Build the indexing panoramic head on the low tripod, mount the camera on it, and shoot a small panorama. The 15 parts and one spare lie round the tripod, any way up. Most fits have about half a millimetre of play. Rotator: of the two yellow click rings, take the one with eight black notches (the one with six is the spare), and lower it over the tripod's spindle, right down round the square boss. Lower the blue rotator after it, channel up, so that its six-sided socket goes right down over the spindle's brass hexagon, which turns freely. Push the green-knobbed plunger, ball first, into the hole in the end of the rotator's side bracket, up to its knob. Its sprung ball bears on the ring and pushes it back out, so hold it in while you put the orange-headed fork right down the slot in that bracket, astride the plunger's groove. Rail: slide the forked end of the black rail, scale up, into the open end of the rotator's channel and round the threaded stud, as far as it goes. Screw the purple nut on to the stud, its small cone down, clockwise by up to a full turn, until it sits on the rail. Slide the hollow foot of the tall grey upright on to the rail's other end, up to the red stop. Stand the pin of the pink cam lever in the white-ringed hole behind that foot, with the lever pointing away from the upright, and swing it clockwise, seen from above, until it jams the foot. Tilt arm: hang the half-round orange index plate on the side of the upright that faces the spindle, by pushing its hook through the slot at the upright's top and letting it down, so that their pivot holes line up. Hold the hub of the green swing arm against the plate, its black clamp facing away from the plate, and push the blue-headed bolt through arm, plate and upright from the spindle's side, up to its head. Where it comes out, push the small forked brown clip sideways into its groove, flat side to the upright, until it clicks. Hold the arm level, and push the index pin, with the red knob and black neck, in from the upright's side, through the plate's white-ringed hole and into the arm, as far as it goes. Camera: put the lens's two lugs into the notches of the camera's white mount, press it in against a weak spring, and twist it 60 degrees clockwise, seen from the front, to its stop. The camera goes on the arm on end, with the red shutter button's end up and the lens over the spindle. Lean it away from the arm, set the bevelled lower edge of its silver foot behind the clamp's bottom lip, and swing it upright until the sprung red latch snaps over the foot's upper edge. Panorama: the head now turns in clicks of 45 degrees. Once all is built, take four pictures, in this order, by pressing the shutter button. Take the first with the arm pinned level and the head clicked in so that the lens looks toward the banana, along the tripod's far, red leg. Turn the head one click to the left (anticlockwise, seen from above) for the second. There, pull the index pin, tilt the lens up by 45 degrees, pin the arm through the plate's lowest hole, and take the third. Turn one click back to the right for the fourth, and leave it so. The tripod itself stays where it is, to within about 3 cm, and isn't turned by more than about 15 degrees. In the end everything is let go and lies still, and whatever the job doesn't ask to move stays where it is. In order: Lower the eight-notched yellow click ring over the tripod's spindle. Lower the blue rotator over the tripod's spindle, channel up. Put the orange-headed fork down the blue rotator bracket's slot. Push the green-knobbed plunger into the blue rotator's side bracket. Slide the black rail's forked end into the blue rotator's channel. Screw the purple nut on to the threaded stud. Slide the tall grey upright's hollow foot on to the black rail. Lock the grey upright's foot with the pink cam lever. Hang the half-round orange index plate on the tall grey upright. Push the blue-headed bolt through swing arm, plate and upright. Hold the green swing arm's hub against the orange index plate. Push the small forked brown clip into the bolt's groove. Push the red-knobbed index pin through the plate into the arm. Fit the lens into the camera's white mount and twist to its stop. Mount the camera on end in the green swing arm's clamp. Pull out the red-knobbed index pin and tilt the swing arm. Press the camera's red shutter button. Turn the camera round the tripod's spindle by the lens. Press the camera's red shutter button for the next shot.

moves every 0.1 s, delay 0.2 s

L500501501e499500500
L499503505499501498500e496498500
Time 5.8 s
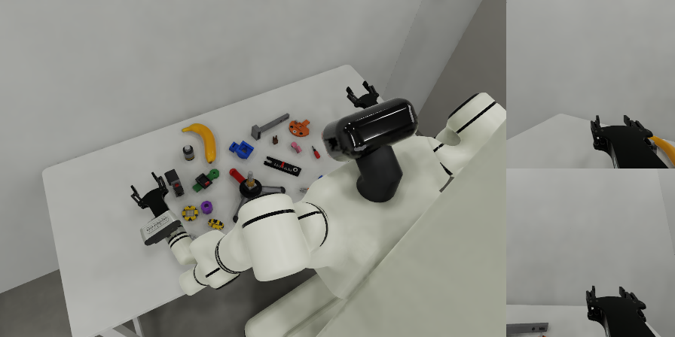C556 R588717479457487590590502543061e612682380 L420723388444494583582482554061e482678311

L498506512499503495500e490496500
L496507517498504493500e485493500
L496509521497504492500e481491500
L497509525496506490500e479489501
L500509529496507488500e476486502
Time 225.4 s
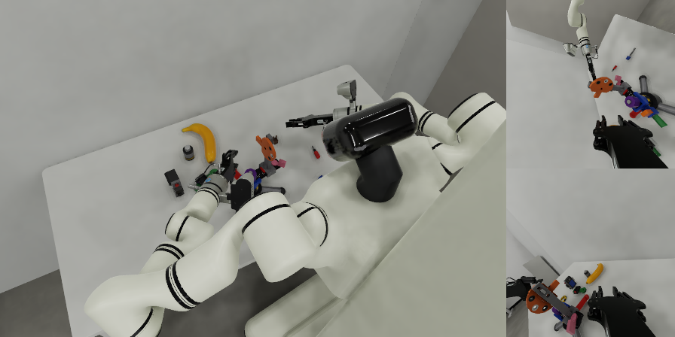C556 R528719439409538519539556574029e634672383 L487705394524548584501586450033e453645279

R509499499483508502500 L484515500485491496500
R509499499483508502500 L485517503485491495500
R510498499484508502500 L482519505485491495500
R510499499484508502500 L483519507486491495500
R509499499484508502500 L484520507486490495500
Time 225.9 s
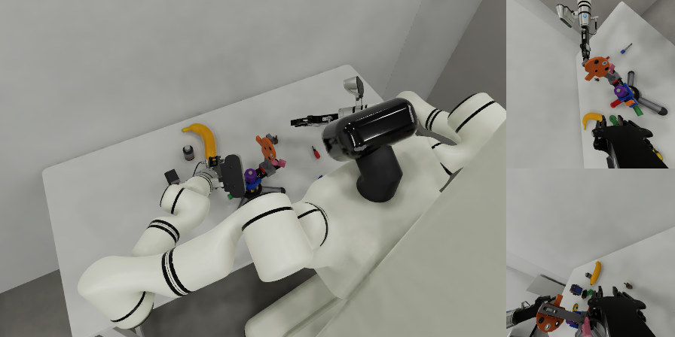C556 R532718438410540520544577545029e638669383 L477714393515570570519567428033e449643287

R509499499484508502500 L485520507487489496500
R509498499484509502500 L485520506487489496500
R509498500484509502500 L486520506486489496500e498496536
R509499499485508503500 L485520507486488497500e500495538
R510499499485508503500 L485518509488488498500
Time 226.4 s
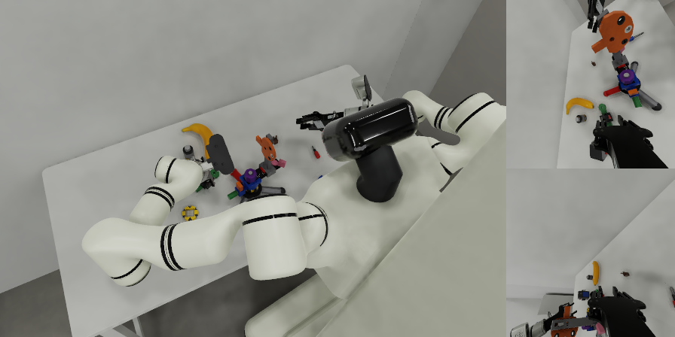C556 R537718437412542521545589511029e643664383 L467725395509585552540545420033e447642304

R509499498483509502500e510486504 L486519507488488498500
R508499499485508502500e509484506 L487519506488488498500
R507498500488507501500 L490516506490490499500
R506499500490506501500 L494512505492492499500
R503499500494504500500 L497511503494494499500
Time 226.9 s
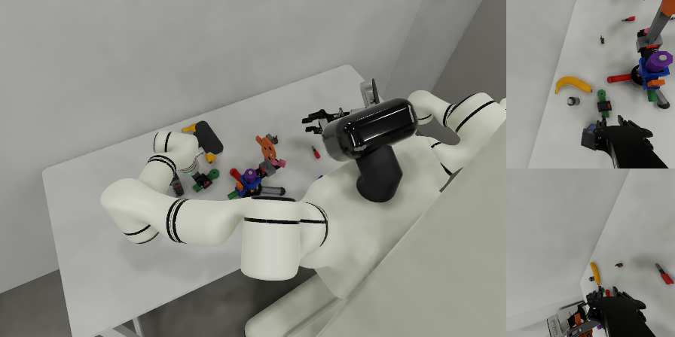C556 R541718435413544522539589477029e647659384 L458736398502595532559525424033e449643321

R503501499494503499500 L498510503496496500500
R502500499496502499500 L499509502497497500500
R501500501497502500500 L499507502497497500500
R500500499497502500500 L498506501497498500500
R500500499496502500500 L499506501497498500500
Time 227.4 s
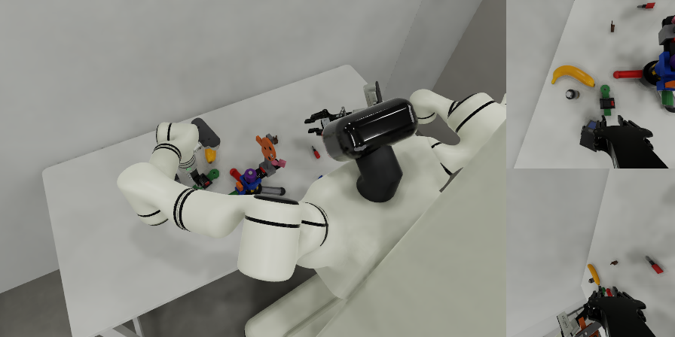C556 R543718435415547523537585464029e649655386 L455741399499597524567518428033e454644330

R500499499497502500500 L499506501497497500500
R501500500498501499500 L500505502
L501502501
R499498502
hold
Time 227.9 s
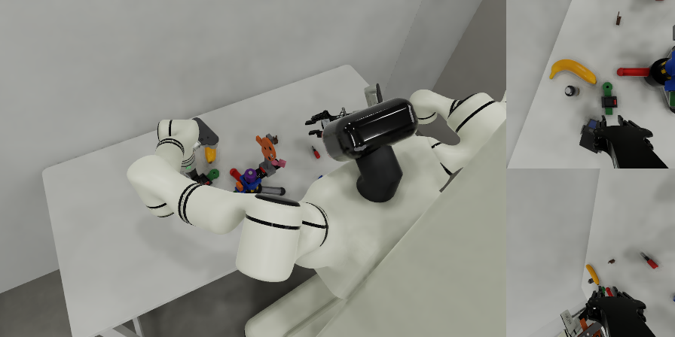C556 R543719434416549522537583457029e650653387 L453744400498598519570516430033e456645334

hold
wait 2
R502504496493505498500 L500510501
R504507493486509497500 L499520502499499500500
R505506494486509496500 L501515501
R505506496487510495500 L504505502
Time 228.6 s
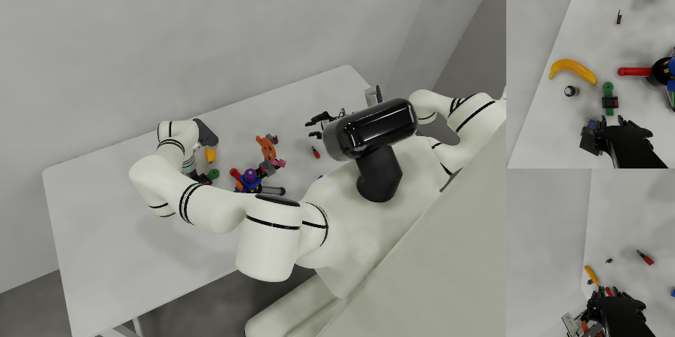C556 R543720432418552522535578448029e649650390 L452746400497598519570516430033e457646335

R504505495488510495500
R503503497488511496500
R503504497488511496500
R503504496488512496500
R502504496488512496500
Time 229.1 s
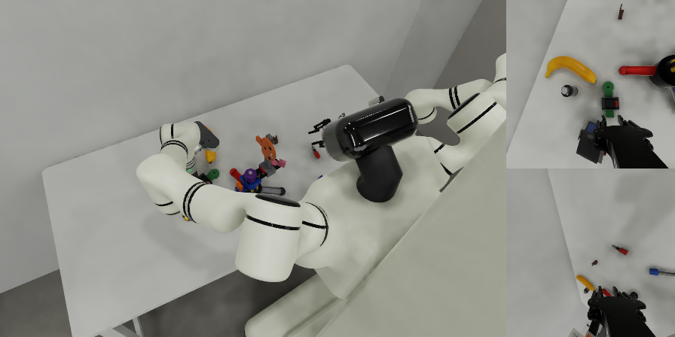C556 R546725428427565522527557423029e646637401 L453749400498598518570515430033e459648337

R501504495488512496500
R501504495489513496500
R501505493489513496500
R502506493489514496500
R501506493490514496500
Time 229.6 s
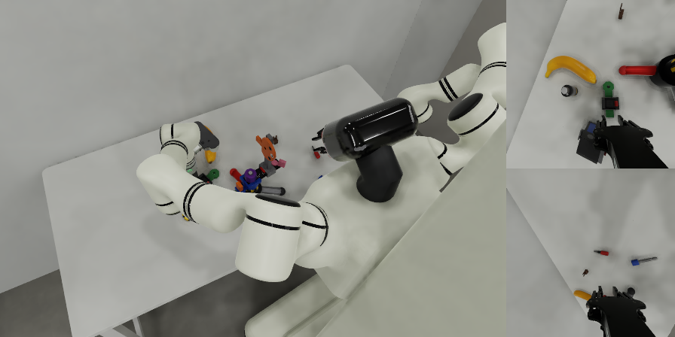C556 R549729424438576522509535407029e637629409 L453749400498598518570515430033e459648337

R501506491490514496500e490504505
R501506490490515496500e493507503
R504509489489517496500
R503509490490516496500
R502507490491515496500
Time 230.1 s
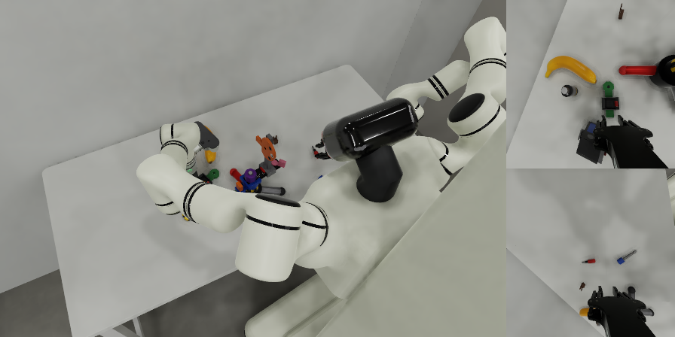C556 R551733420451584522484516403029e631629413 L453749400498598518570515431033e459648337

R502507490491515496500e495517500
R502508490492516496500e497524497
R507512487491518495500
R505511486492517495500
R502508489493517496500
